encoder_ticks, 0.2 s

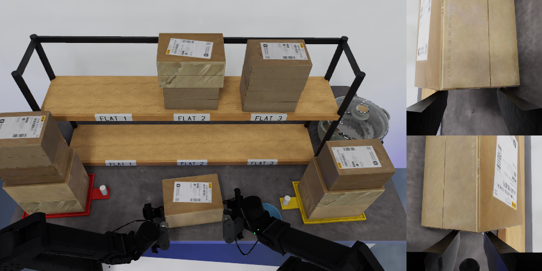R joints 43 57 17 8 3 -71, 231 -105 78, 62 53 -58, 63 10 77, 29. L joints -67 64 10 18 -39 50, 199 104 59, 79 -35 -50, -56 -9 -82, 58. Camera -246 -16 1084, 61 -1 -79, 2 -100 2
2541,2700,2238,2134,2080,1242,29,1286,2775,2162,2257,1600,2617,58

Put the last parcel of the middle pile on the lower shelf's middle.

2556,2668,2279,2097,1993,1244,28,1271,2719,2205,2215,1667,2612,59
